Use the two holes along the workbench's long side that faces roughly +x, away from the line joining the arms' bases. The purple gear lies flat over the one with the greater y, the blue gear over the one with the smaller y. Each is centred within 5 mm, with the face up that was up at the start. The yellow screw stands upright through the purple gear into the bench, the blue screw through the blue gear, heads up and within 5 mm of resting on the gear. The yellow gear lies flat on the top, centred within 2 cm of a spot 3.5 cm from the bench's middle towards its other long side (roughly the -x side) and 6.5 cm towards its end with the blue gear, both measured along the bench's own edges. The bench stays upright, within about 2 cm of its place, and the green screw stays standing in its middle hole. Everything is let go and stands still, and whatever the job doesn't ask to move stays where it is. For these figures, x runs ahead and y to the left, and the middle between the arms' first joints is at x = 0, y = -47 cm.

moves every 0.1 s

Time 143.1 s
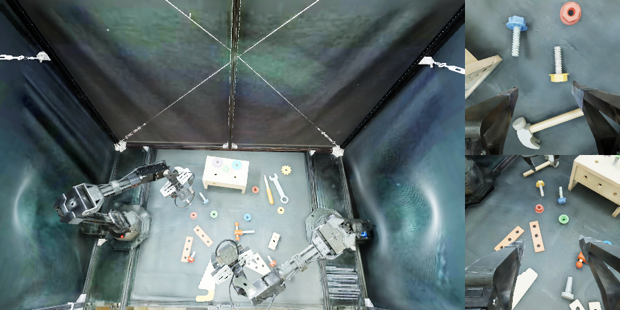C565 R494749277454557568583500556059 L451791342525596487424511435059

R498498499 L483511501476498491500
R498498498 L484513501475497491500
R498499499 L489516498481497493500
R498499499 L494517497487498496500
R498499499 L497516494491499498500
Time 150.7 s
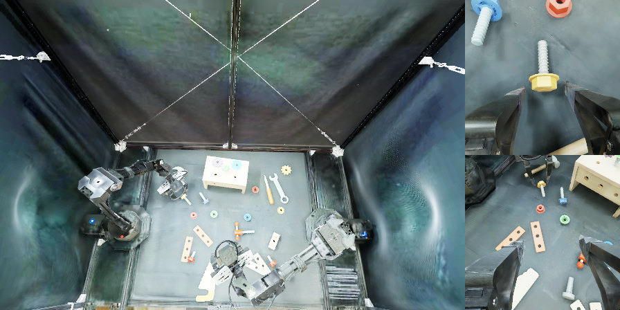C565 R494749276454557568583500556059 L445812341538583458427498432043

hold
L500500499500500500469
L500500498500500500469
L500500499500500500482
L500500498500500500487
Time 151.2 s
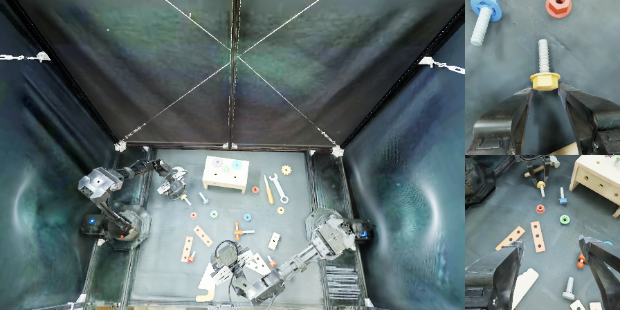C565 R494749276454557568583500556059 L445812341538583458427498432026

L500501499500500500487
L500500498500500500487
L500484499500499500490
L500468499
L502461501499491502490
L506462505499484503490
L509464508499480503490
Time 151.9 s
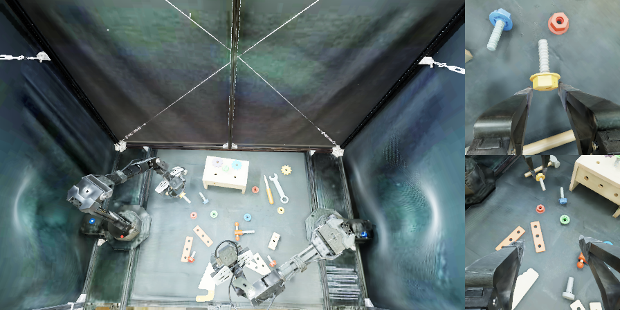C565 R494749276454557568583500556059 L445802340539583460435494424026

L511465509498479502490
L512466510497479502490
L513465511497479502490
L514466512496479501490
L515466513496479501490
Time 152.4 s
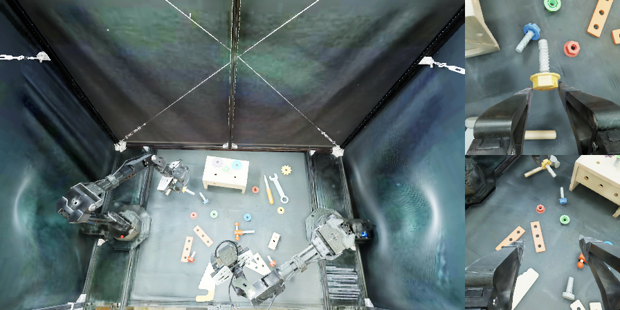C565 R494749276454557568583500556059 L448789342547582468465485408026

L516466514495479501490
L518466515494480501490
L518467515493480500490
L519468516493480500490
L520469516492480500490
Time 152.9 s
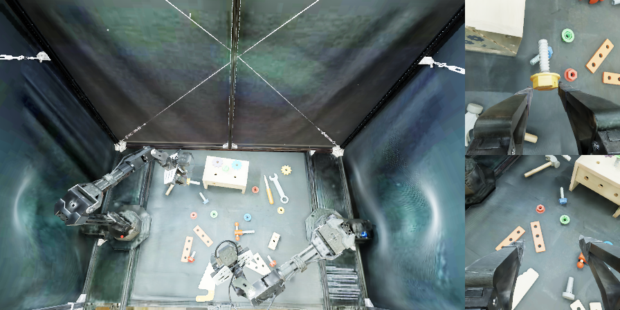C565 R494749276454557568583500556059 L455776347554580475500470405026

L521469516492481500490
L522471517491481500490
L522472518491481501490
L522474518490482501490
L523475517489482501490
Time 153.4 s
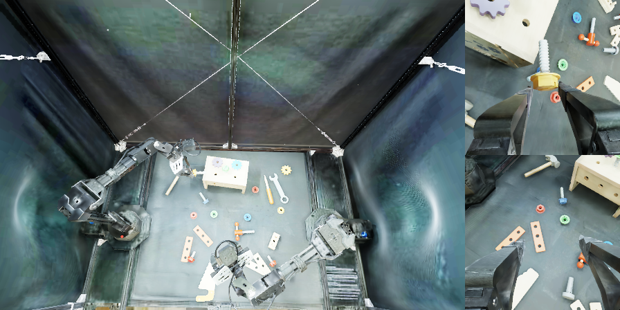C565 R494749276454557568583500556059 L462766353558578478529454416026

L522477518489482501490
L522478517489482501490
L521479517489482501490
L520481515489483501490
L518483514489483501490
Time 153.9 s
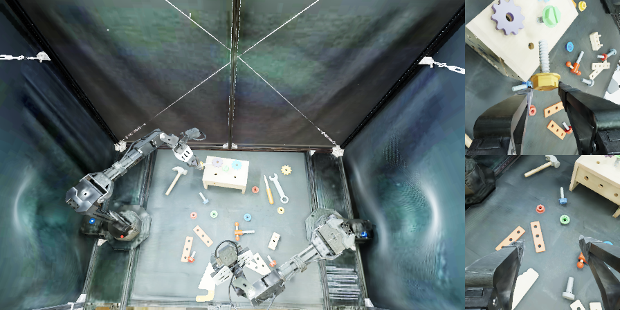C565 R494749276454557568583500556059 L470759358561576479553441439026

L516483513489483501490
L515485512489483501490
L514486511488483502490
L513487510488484502490
L512487509488484502490
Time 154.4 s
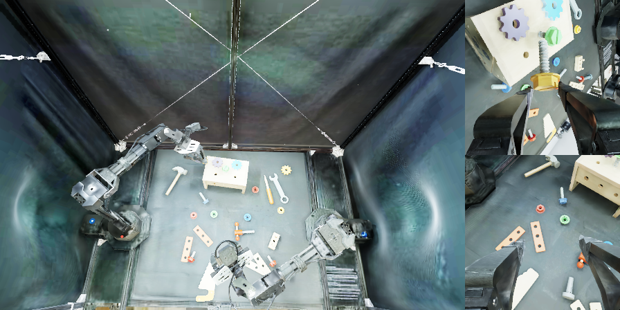C565 R494749276454557568583500556059 L475757361563575479568434467026

L512488509488484502490
L511488509488484502490
L511488509488483502490
L510488509488483503490
L510489509488484503490
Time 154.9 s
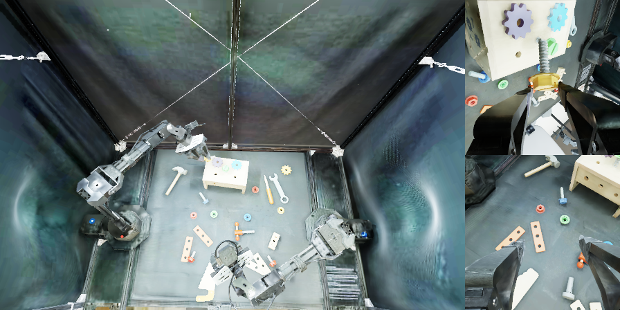C565 R494749276454557568583500556059 L478755364563574478576435502026

L510489509488484503490
L510490509488484503490
L510490509488484503490
L510490509488484503490
L510490509488483503490
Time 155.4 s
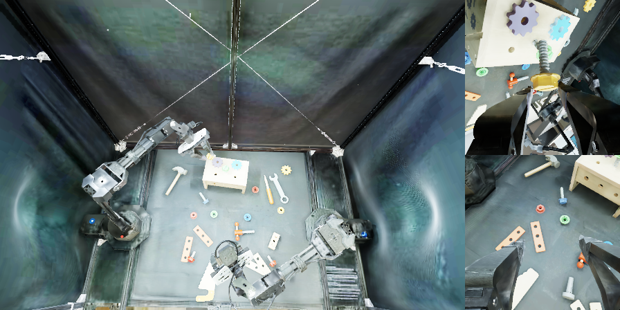C565 R494749276454557568583500556059 L482753367563574477576447538026

L510490508488483503490
L510490508488484503490
L511491507488484503490
L510491508488484503490
L511493508487484504490
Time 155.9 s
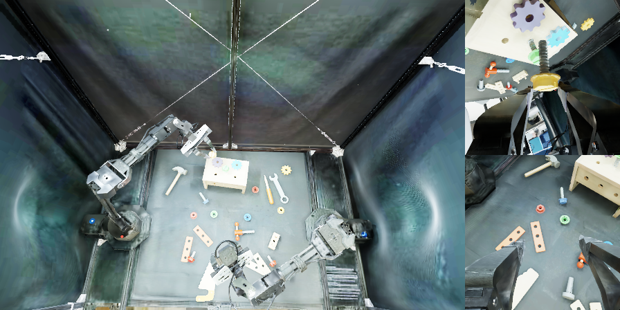C565 R494749276454557568583500556059 L485753369564574477567463565026

L510492507487484504490
L509494507488484504490
L509494506488485504490
L509495506487485505490
L508494506487485505490
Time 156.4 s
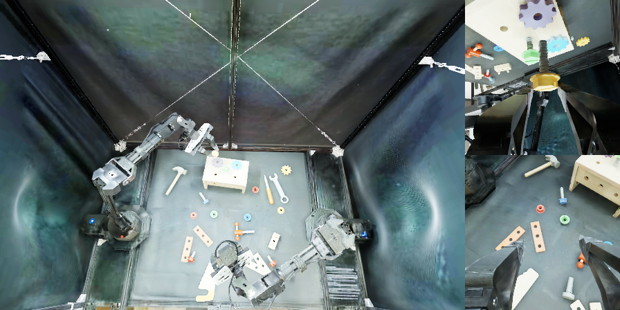C565 R494749276454557568583500556059 L489754372562574475548489587026

L507499505492489503490
L505501503496493501490
L504502502498496500490
L503503501498496500490
L503504501498496500490
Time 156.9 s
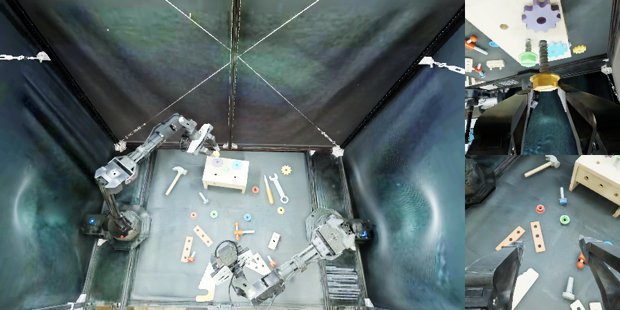C565 R494749276454557568583500556059 L490757373562574475541496591026

L502504500498497500490
L502504501498497500490
L502502501
L502499501
L501497501
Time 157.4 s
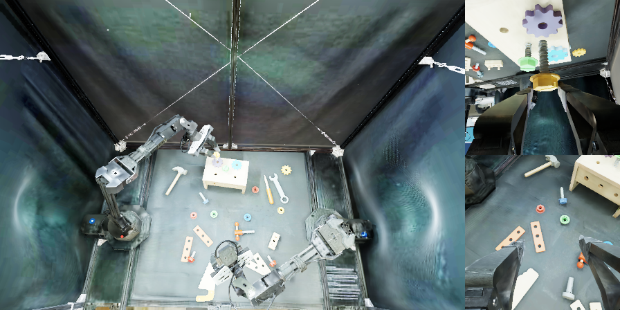C565 R494749276454557568583500556059 L490759373562574475539499592026

L501496500
L501497501
L501496501
L501496501
L501496501
L501496501
L501496501
L501496501
L501496501
L501496501
L500496500
L500496500
L500496500
L500497500
L500497500
L500497500
L500496499
L500497500
L500497500
L500497500
L500497499
L500497500
L501502499
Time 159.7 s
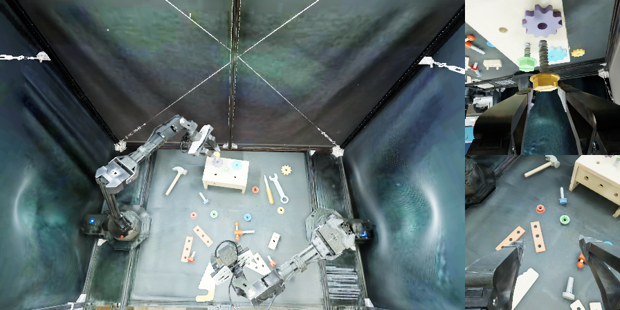C565 R494749276454557568583500556059 L490759373563574475538499593026

L502504499
L503506498
L502508498
L501510498
L500509498
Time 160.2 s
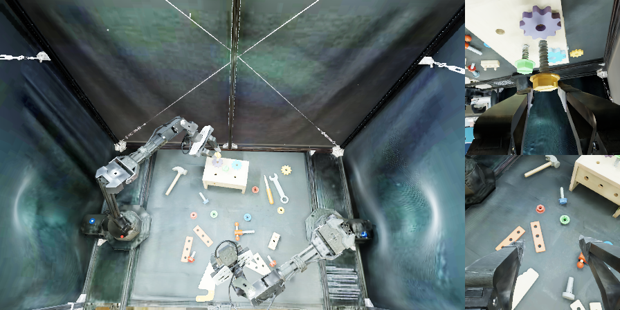C565 R494749276454557568583500556059 L491761373564573476537498593026

L500509498
L500509498
L500509498
L500509498
L500508498
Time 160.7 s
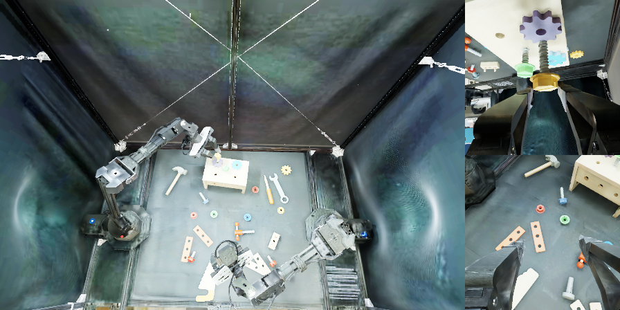C565 R494749276454557568583500556059 L491762373564573476537498593026

L500507498
L500505498
L499505499
L500505498
L500505498
L500506498
L500505498
L500506498
L500504499
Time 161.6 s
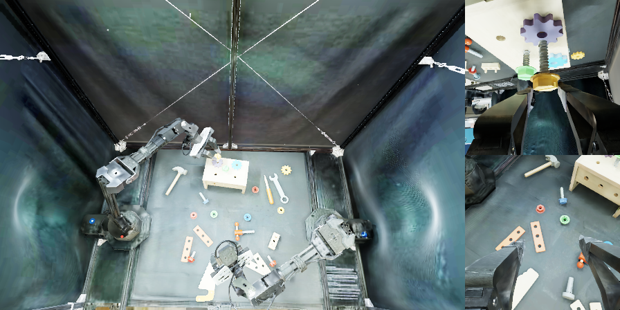C565 R494749276454557568583500556059 L491763373563574476537498593026

hold
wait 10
L500503500
L499506500
L499506500
L499505500
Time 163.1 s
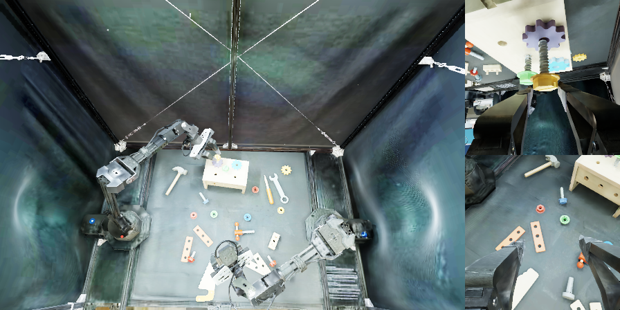C565 R494749276454557568583500556059 L491765373563574475538499592026

L500504501
L500504501
L500503501
L501504501
L501504501
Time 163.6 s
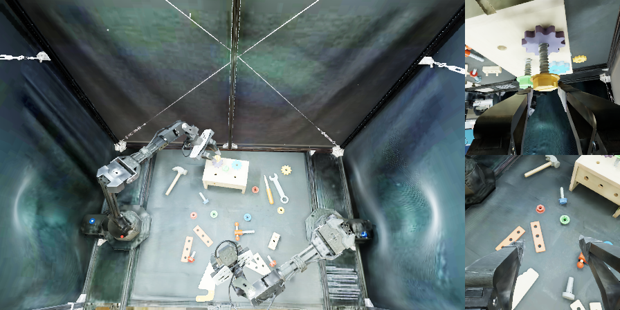C565 R494749276454557568583500556059 L491767373563574475538499593026

L501504501
L501505501
L501505500
L501505500
L501507500
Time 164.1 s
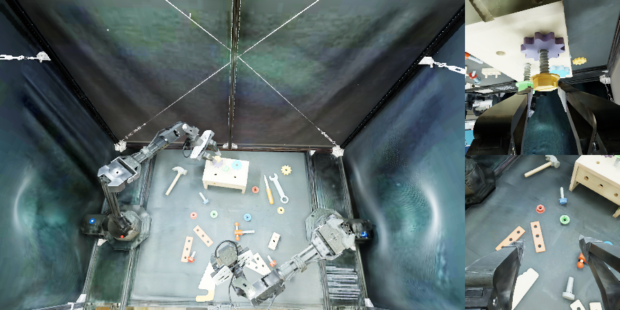C565 R494749276454557568583500556059 L491769373563574475538499593026

L501507501
L500506501
L500506500
L500507500
L501507500
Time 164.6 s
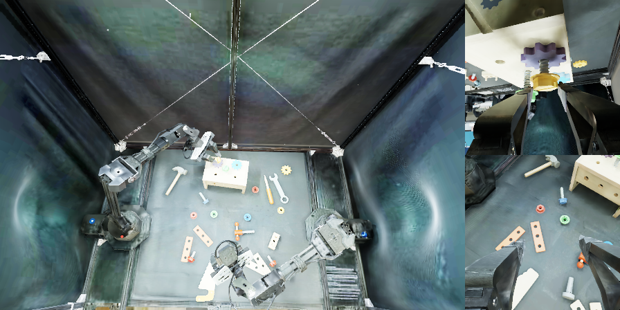C565 R494749276454557568583500556059 L491772373563574475538499593026

L501507500
L500508500
L500507500
L500508500
L500507501
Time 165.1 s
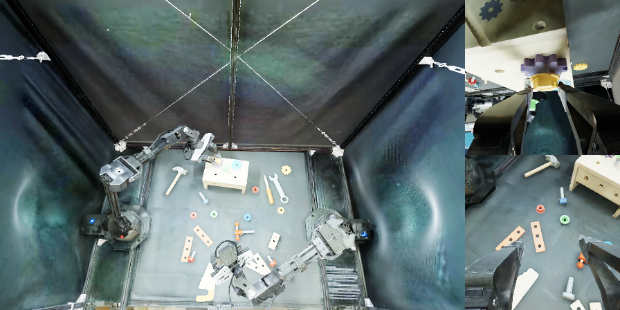C565 R494749276454557568583500556059 L491776373563574475538499593026

L501507500
L500507501
L500507501
L500505500
L499507500
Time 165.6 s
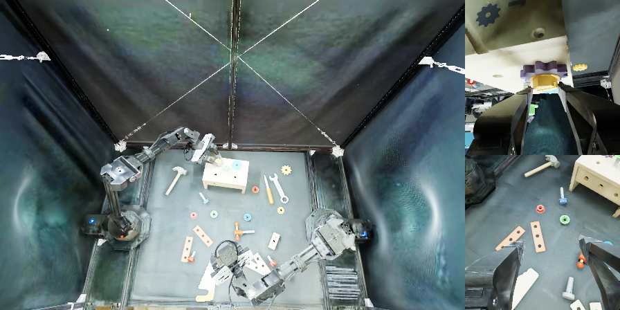C565 R494749276454557568583500556059 L492777373564573475538498593026

L500500500
L500500500500500500490
hold
hold
L500500500500500500514
L500500500500500500510
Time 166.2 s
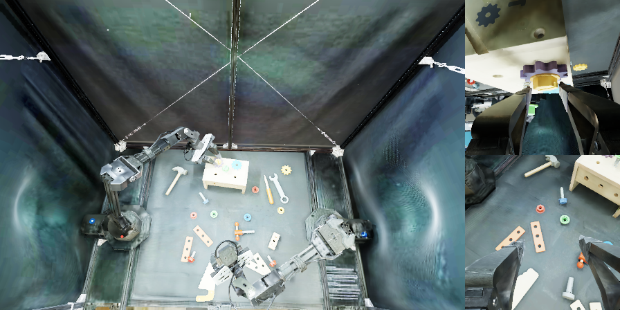C565 R494749276454557568583500556059 L492777373564573475538498593032

L500500500500500500506
hold
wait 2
L500488500
L500475500
L491462494
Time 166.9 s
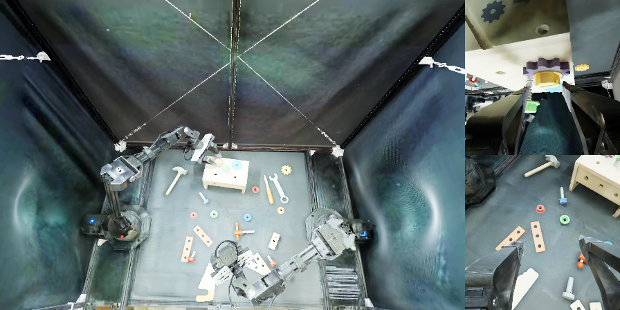C565 R494749276454557568583500556059 L491775372563573474538501592036

L482454489
L473452484
L466457482
L463459482
L463461482
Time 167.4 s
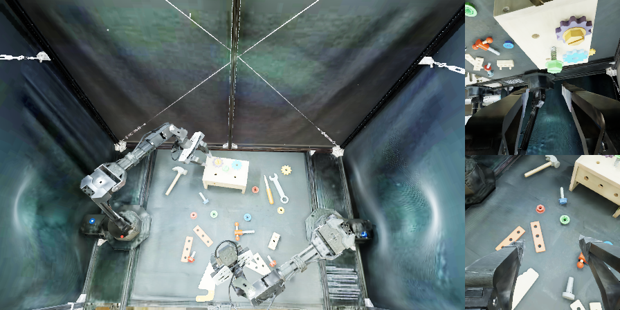C565 R494749276454557568583500556059 L480757364564573474539498592036

L476474489
L487487496
L496496500
L497498502
L497498502
L497497502
L498497503
L497497503
L498497503
L497497503
L497497503
L498497503
L498497503
L498497503
L498497503
L498497503
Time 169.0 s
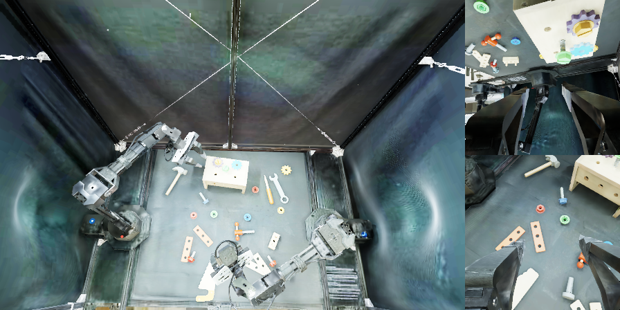C565 R494749276454557568583500556059 L476753361564573474539498592036

L498497503
L498497503
L498497502
L498497502
L498498502
L498498502
L498498503
L498498502
L498498502
R497503505 L498498502
R487511517501501501500 L498498502
R474526534503501503500 L499498502
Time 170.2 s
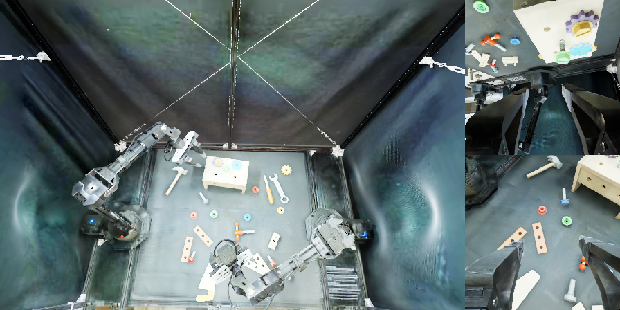C565 R491750278452556568582501557059 L475753361564573475538498592036

R463543556505502503500 L499499501
R459557571505502503500 L499499501
R462568580504501501500 L499498502
R470575585 L499498501
R481579583500499498500 L499499502
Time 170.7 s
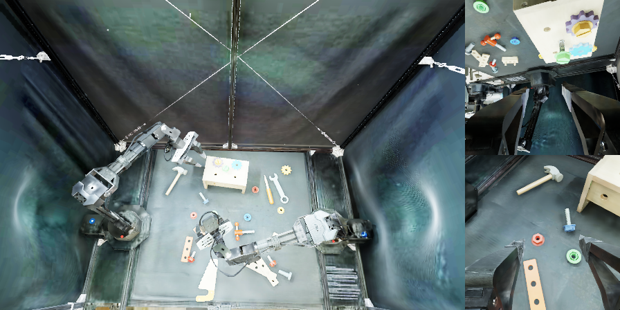C565 R476773306452551571583501555059 L475753361564573475538498592036

R493578576498498496500 L499498501
R502571565496498495500 L499498501
R507559548495498495500 L499498501
R508541529496499496500 L499499501
R505522512 L499499501
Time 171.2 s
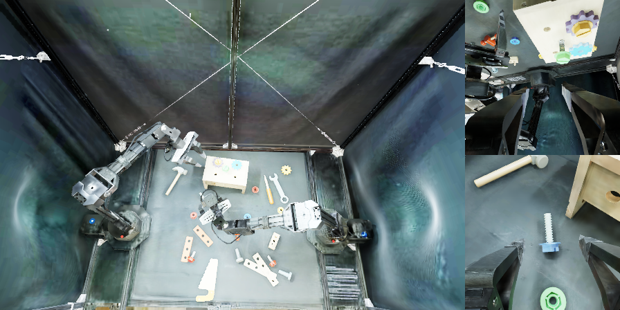C565 R476800333453556568582500557059 L475753361564573475538498592036

R503510502 L499499501
R503506499 L499499501
R503505499 L498499502
R503506500 L499499501
R503505500
R503505499
R503505499
R503504500
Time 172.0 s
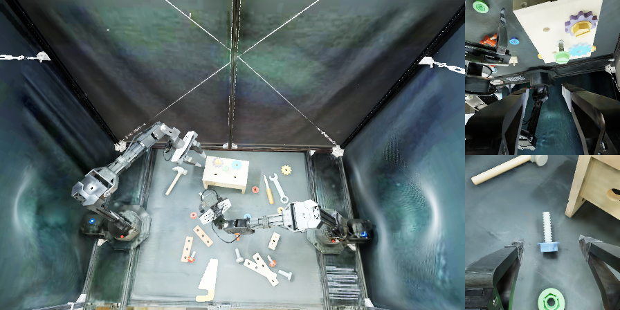C565 R476801334453557568582500557059 L475753362564573475538498593036

R503504500
R501503499
R501503499
R501503499
R501503499
R501502499
R501502499
R501502500
R501502499
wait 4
R497506500500498501483
